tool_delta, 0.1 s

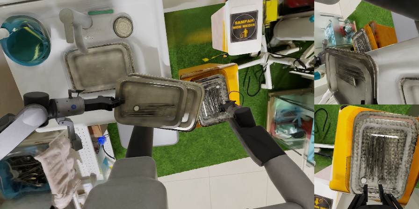R 338 888 -303, 3 100 -8, -92 0 -38, 21. L -141 634 -208, 73 67 -10, -66 74 10, 16. Camera 747, -1 94 -33, 100 1 0

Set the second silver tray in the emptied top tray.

R500500500500500500499 L499499499500500500484
